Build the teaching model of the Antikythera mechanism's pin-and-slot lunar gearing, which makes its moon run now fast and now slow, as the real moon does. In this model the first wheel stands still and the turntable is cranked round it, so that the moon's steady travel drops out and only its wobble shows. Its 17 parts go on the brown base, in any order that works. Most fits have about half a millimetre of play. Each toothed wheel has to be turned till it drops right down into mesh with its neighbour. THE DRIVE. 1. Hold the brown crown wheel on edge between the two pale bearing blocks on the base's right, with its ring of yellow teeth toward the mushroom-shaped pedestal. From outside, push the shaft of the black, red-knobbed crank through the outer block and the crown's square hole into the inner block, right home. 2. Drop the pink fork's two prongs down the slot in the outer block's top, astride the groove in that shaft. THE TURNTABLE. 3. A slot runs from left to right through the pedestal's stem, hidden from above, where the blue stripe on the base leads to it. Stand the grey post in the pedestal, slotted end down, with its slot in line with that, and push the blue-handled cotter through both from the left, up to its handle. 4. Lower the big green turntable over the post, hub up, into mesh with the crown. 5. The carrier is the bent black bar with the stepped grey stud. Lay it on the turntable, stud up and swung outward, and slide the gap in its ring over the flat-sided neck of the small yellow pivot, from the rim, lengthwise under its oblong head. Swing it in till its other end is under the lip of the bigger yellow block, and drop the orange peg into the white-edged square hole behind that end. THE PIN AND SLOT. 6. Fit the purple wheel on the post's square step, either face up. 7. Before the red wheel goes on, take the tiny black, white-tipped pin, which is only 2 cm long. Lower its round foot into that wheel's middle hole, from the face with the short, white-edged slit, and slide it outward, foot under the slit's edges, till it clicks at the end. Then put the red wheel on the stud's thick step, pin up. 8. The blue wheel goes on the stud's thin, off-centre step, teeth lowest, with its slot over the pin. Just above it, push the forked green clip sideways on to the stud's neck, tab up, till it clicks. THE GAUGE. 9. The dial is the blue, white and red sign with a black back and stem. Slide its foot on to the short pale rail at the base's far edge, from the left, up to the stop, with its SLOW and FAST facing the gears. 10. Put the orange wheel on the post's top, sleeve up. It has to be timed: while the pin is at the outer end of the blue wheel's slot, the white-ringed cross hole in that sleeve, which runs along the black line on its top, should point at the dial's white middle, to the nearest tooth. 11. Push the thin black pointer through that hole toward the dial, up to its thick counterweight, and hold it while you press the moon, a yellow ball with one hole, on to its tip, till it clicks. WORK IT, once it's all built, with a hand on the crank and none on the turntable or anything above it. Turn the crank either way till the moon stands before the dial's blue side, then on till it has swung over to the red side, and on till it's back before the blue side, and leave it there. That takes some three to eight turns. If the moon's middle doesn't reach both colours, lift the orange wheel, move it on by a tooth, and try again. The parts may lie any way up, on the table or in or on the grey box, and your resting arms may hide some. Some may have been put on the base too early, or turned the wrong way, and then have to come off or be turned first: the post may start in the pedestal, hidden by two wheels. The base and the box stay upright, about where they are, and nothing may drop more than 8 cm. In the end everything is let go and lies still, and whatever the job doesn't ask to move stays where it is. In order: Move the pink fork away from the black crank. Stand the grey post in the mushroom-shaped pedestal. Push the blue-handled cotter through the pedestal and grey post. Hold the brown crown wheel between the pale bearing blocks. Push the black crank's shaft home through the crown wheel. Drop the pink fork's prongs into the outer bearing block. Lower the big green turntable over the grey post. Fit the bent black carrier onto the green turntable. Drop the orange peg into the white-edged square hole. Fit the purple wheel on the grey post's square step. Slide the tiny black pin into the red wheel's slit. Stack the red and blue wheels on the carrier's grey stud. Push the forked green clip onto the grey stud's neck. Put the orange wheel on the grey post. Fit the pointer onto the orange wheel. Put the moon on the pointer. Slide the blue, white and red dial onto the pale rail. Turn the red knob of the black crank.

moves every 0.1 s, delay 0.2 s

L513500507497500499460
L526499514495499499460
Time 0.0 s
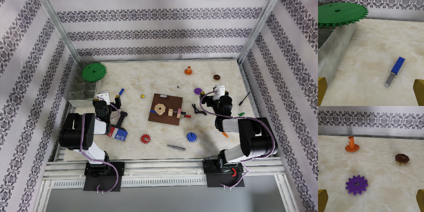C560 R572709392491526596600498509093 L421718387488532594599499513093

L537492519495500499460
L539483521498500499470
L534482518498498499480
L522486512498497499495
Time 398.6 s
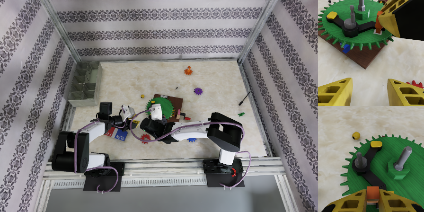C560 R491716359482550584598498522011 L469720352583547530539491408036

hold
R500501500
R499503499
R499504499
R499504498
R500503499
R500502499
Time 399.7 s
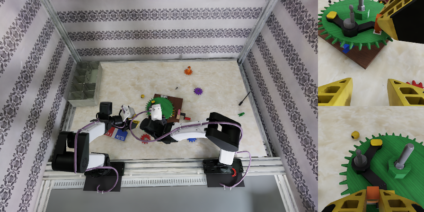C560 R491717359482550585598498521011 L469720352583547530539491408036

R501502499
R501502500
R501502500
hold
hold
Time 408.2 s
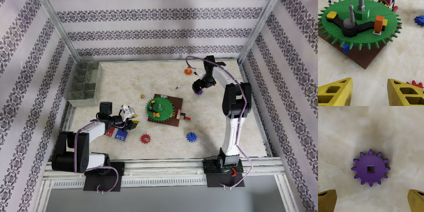C560 R563729409488597521587500550075 L469720352583547530539491408036

R499499500
R500499499
hold
hold
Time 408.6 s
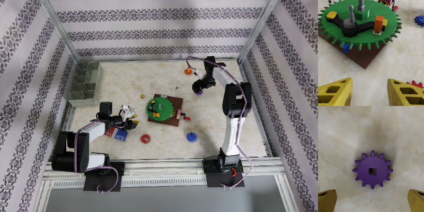C560 R562729409486597521586501550075 L469720352583547530539491408036

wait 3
R500498500
R500498500
R498506504501500499500
R497513506502500499500
R495518508503501499500
R497517507
R498517507
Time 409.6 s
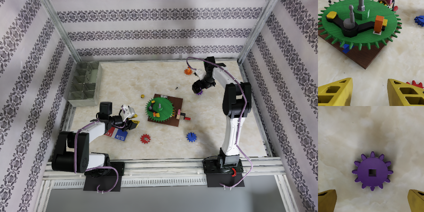C560 R562731410486596523586501550075 L469720352583547530539491408036

R497517506
R497518504
R497519503
R497517503498501498500
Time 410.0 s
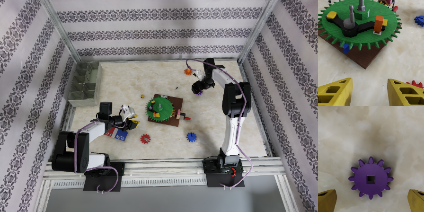C560 R562734411486596524587500550075 L469720352583547530539491408036

R497516503
R497516503
R497513504
R497509504
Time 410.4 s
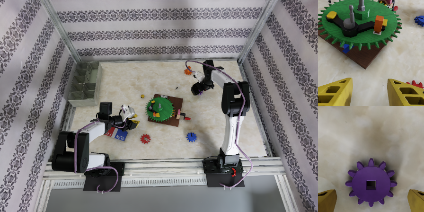C560 R562737411486597522587501550075 L469720352583547530539491408036

R497508503
R497508502
R497508502
R497508501
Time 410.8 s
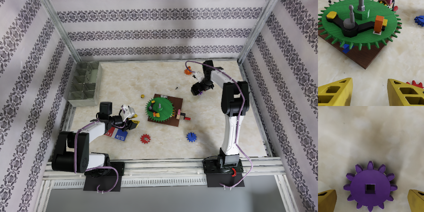C560 R562738412486596523587501550075 L469720352583547530539491408036

R497507501
R499503501
R501500502
R502499502
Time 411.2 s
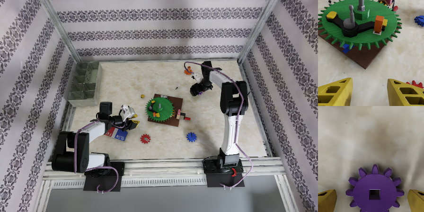C560 R561740411487597522587501550075 L469720352583547530539491408036

R501499502
R501499501
hold
hold
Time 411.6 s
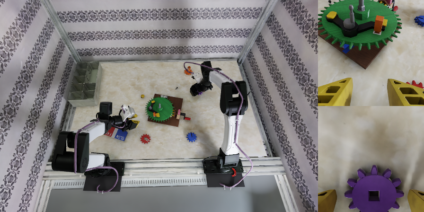C560 R561740412487597522587500549075 L469720352583547530539491408036

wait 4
R502498502
R503498503
R503498503501500501482
R502498502501500501482
R501498502501499501490
R501498502
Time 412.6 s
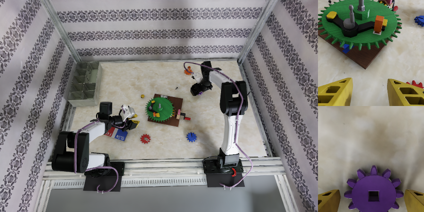C560 R561740412487597523587500549060 L469720352583547530539491408036

R501498501
R501498501
R501499501501500500507
R501498501
R501499501500500500490
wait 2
